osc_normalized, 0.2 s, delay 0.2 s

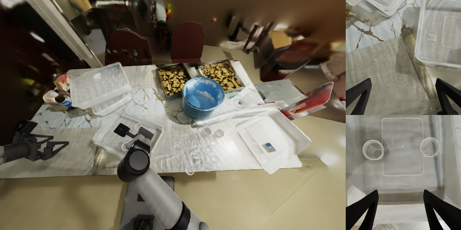R 473 -68 136, 23 42 -88, 90 -44 2, 61. L 452 285 187, 51 -14 -85, -26 -97 0, 89. Base. Camera 371 -246 621, 45 3 -89, 2 -100 -2

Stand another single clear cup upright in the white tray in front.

[-0.005, -0.345, -0.002, 0.018, 0.017, -0.101, -0.37, 0.000, 0.000, 0.000, 0.000, 0.000, 0.000, -1.00, 0.000, 0.000, 0.000]
